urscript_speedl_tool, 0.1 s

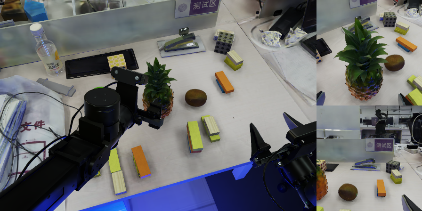R 261 531 326, -33 -7 94, 94 2 33, 88. L -42 514 391, 36 39 85, 92 0 -39, 71. Camera 720, 0 82 58, 100 0 0

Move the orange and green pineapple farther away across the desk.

speedl(in_tool([0.000, 0.000, 0.000, 0.00, 0.00, 0.00]), a=5) # right
rq_move(0) # right
speedl(in_tool([0.005, -0.004, 0.002, -0.03, 0.00, 0.02]), a=5) # left
rq_move(51) # left
